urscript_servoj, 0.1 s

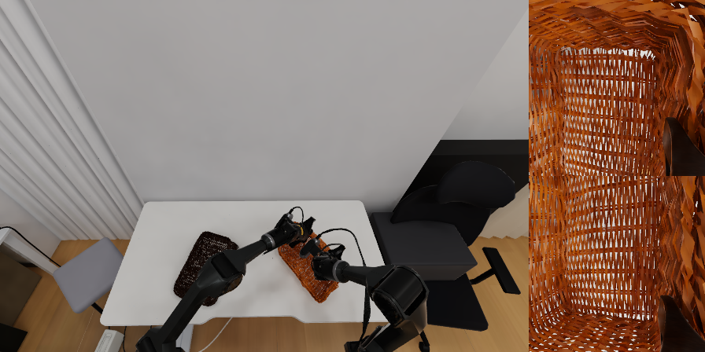R joints 36 92 -36 -63 44 44, 294 -258 204, 48 -39 -78, 47 -64 61, 13. L joints -50 142 -121 4 31 -94, 412 -185 191, 40 -50 -77, 49 -59 64, 13. Camera -116 17 1105, 68 -2 -73, -2 -100 1
servoj([0.6244, 1.6123, -0.6282, -1.0995, 0.7604, 0.7747]) # right
rq_move(222) # right
servoj([-0.8640, 2.4835, -2.1113, 0.0687, 0.5398, -1.6416]) # left
rq_move(221) # left

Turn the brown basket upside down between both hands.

servoj([0.6566, 1.6931, -0.6387, -1.2947, 0.9330, 0.8758]) # right
rq_move(255) # right
servoj([-0.8479, 2.4823, -2.0183, 0.0076, 0.2533, -1.6178]) # left
rq_move(255) # left
